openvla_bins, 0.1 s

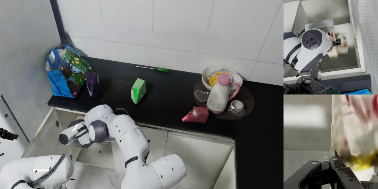R -396 219 1676, 14 -10 99, -99 -9 13, 38. L -604 180 1078, 19 31 93, -92 -28 29, 88. Camera 1058, 0 -70 -71

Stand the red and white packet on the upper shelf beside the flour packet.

126 128 128 128 128 128 1 128 128 128 128 128 128 255
